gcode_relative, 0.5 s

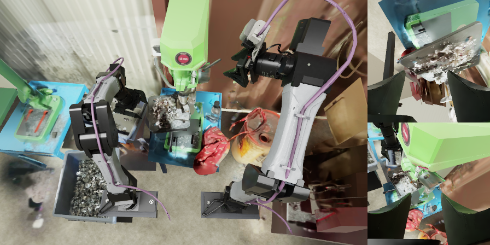R 330 -147 422, 54 79 -30, 84 -46 30, 52. L 391 187 76, 15 -17 -97, 94 -29 19, 75. Camera -82 -18 831, 48 1 -88, 2 -100 0

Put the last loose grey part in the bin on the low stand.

T2 G91 G1 X30.7 Y-50.9 Z0.8 A-3.2 B2.5 C7.3 S75.3
